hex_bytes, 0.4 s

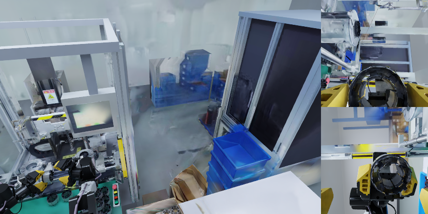R -545 817 645, -100 0 5, 0 100 -3, 94. L -628 839 633, 48 6 87, 1 -100 6, 59. Camera 1104, 0 53 85, 100 0 0

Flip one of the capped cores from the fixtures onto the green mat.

8008008008008008000008088038027FC7FE807CFF
